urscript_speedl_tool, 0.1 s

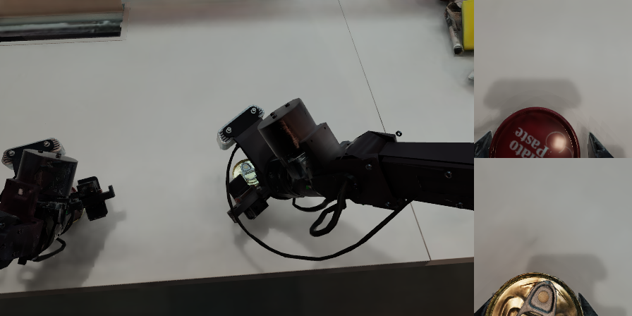R 19 548 336, -44 78 44, 70 -1 71, 54. L -274 580 311, -21 77 61, 94 0 33, 63. Camera 609, 0 83 56, 100 0 0

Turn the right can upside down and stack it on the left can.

speedl(in_tool([0.008, 0.002, -0.003, 0.00, 0.00, 0.00]), a=5) # right
rq_move(138) # right
speedl(in_tool([0.000, 0.000, 0.000, 0.00, 0.00, 0.00]), a=5) # left
rq_move(70) # left
